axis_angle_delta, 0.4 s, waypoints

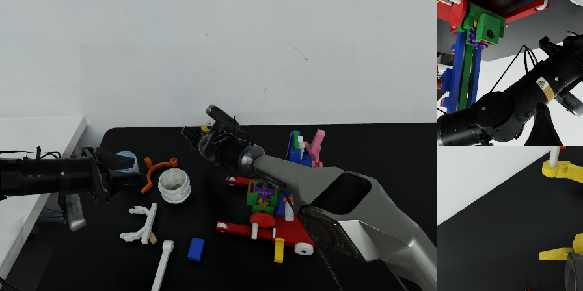R 537 90 87, 68 25 -68, -27 -78 -56, 8. L 349 214 217, 42 -77 -48, 85 51 -9, 44. Camera 20 25 635, 68 3 -73, -1 -100 -4

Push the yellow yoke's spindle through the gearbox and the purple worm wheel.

right position: 0.1 0.1 0.8; rotation: 0.37 -0.91 0.18 0.8; gripper: 0.0
left position: 0.0 0.0 0.0; gripper: 4.4
